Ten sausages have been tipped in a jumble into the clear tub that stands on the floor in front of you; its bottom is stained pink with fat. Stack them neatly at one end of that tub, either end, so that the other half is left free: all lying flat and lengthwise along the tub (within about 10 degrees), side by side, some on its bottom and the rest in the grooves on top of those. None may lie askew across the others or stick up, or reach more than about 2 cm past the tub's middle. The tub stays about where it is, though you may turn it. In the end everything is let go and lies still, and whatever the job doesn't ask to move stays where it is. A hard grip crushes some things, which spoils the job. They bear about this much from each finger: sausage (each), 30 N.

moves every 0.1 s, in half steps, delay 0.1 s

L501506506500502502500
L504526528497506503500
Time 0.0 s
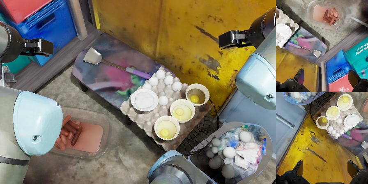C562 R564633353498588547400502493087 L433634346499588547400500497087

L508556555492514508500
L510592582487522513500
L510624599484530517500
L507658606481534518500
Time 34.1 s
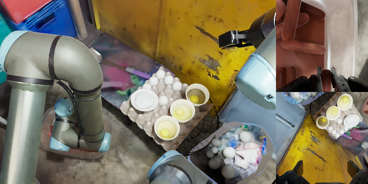C562 R564633353498588547400502493087 L436800364504598521517479596021

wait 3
L500512498
L502524500
L502534502
L502534502
L502530502
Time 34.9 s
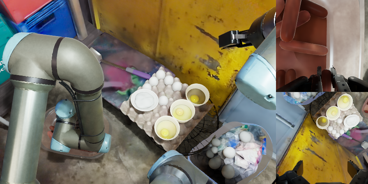C562 R564633353498588547400502493087 L436805364504598521517479596021

L502524502
L501516504
L502512502
L502506502500502500506
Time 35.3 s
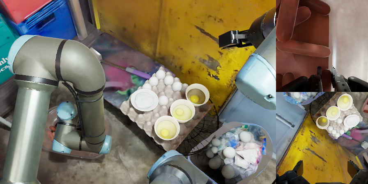C562 R564633353498588547400502493087 L436809364504598521517479596021

L502502500500502500506
L500498500500500500505
L500496500
L500484498
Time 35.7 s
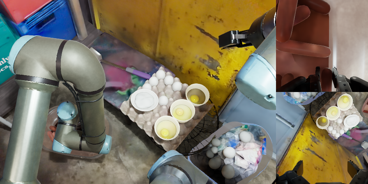C562 R564633353498588547400502493087 L436809364504598520518479596026

L498472498
L488444491485502505510
L475426484467504509510
L463406481456506513509
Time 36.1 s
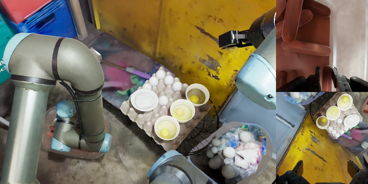C562 R564633353498588547400502493087 L434801362502599511519489598036

L460406479458506513500
L455408480459508511500
L452414477459508511500
L466448486474506506500
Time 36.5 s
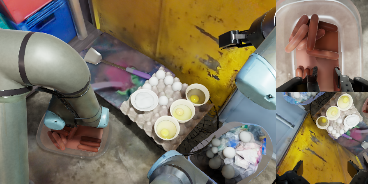C562 R564633353498588547400502493087 L427785357495598483523518596036

L484476496491502504500
L500498502
hold
hold
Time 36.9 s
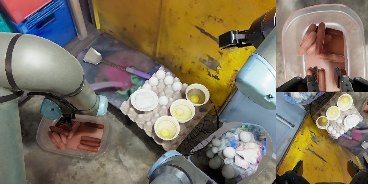C562 R564633353498588547400502493087 L425783356493598479524522595036

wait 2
L494508499502502500500
L479532491505508497500
L464558478507514495500
L454572467508518494500
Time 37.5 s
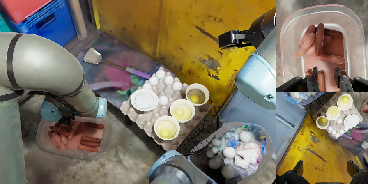C562 R564633353498588547400502493087 L422787355493598482528519594036

L457566464510518494500
L467546472507514495500
L485522484502508498500
L497508495
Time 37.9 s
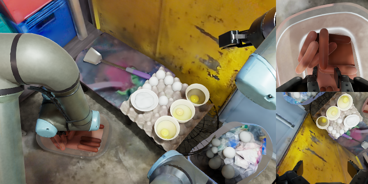C562 R564633353498588547400502493087 L416796350495599487537514592036

hold
hold
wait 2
L494510501502500500495
L485520503502500502495
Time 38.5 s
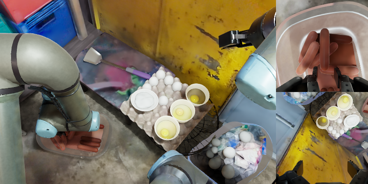C562 R564633353498588547400502493087 L416796350494599487538514592036

L485520503502500502495
L490522500
L497526495
L497532495
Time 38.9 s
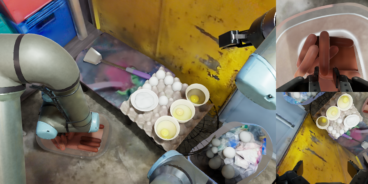C562 R564633353498588547400502493087 L414801350493599488538514592031

L497530495
L497520497
L497514497
L498506500500498500489
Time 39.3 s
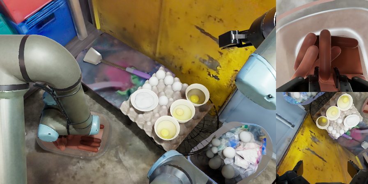C562 R564633353498588547400502493087 L413805350493599488538514592031

L498504500500498500489
L500500500500500500490
hold
L500492498
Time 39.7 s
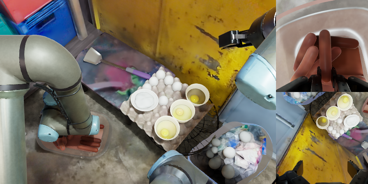C562 R564633353498588547400502493087 L413805350493599488537514592021

L500484500
L500462500
L500444500
L526426502515496495500
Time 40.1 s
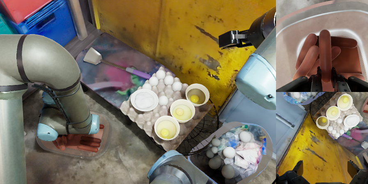C562 R564633353498588547400502493087 L413800350493599488537514592021

L552420508531494489500
L588418512542494485500
L599420514542494485500
L570450508527496490500
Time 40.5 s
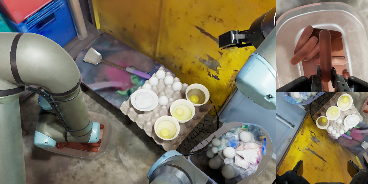C562 R564633353498588547400502493087 L426785351501600510534491593021

L528478502512498494500
hold
hold
hold
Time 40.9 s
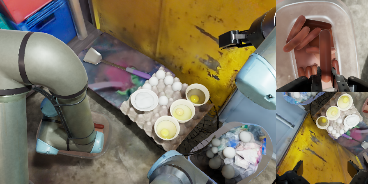C562 R564633353498588547400502493087 L430783352503599515533485593021

L505504503
L516514510504498501500
L533530518510494500500
L547546521515492499500
L559556520517490498500
L566558515517490496500
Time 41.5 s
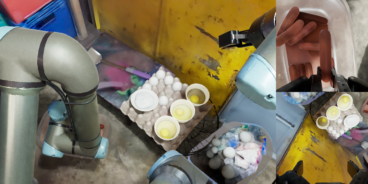C562 R564633353498588547400502493087 L437790355503597522529478593021

L570558506520490494500
L566552497520490492500
L560546489518490492500
L548536486514492491500
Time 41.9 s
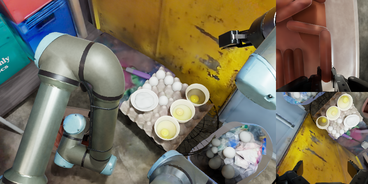C562 R564633353498588547400502493087 L449799356505594535522465591021

L538526488512494492500
L523516491508496494500
L509508496
hold
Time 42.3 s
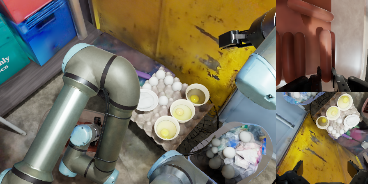C562 R564633353498588547400502493087 L454803354508591540517459590021

hold
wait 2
L502510500500502502500
L502518502500506502500
L502524502500506502500
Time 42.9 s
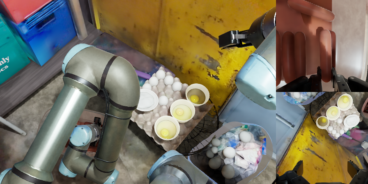C562 R564633353498588547400502493087 L455804354508591540519460589021

L499522504
L500516502
L500512502
L500506500500500500506
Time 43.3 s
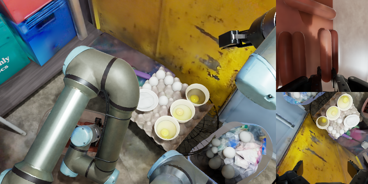C562 R564633353498588547400502493087 L454807355508591540520460589021

L502502500500500500506
L500498500500500500505
L500496498
L499486494
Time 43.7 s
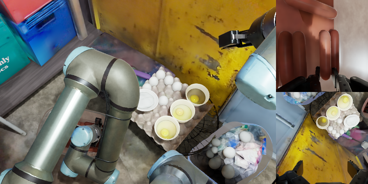C562 R564633353498588547400502493087 L454808355508591540520460589026

L498474489
L485446495493486503510
L471426500487470505510
L460408505480460506509
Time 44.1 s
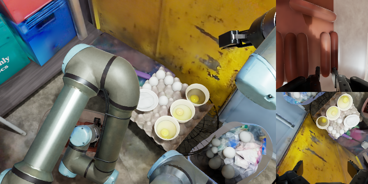C562 R564633353498588547400502493087 L452800353504593536514464592036

L454406504478460505500
L450410505479460501500
L446416504479458501500
L465450502488474499500
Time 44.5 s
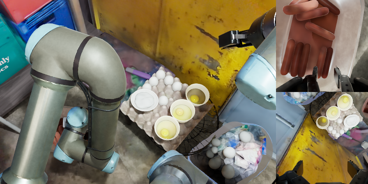C562 R564633353498588547400502493087 L443784354494597523490477597036

L485476503496490501500
hold
hold
hold
